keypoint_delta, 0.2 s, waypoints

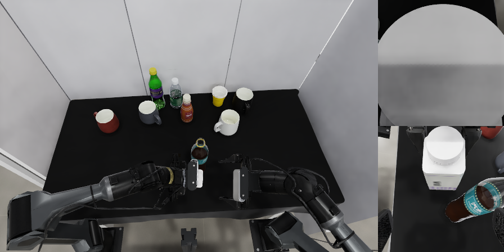R 105 636 225, -74 62 27, 2 -37 93, 100. L -10 697 253, 43 85 30, -5 35 -93, 53. Camera 866, 0 83 55, 100 0 0

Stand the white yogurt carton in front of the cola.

R499499501500498500500498500 L501497500504493513502502488
